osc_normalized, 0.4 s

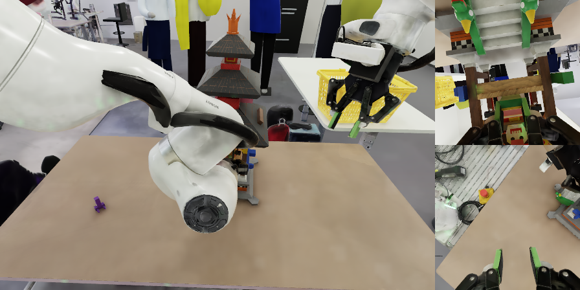R 353 -248 315, -25 28 -93, 75 66 0, 42. L 445 4 145, 91 -9 -41, 10 99 0, 30. Camera -101 18 577, 82 1 -57, 3 -100 2

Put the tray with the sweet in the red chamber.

[0.000, 0.000, 0.000, 0.000, 0.000, 0.000, 0.05, 0.019, -0.002, -0.011, 0.000, 0.000, 0.000, 0.99]
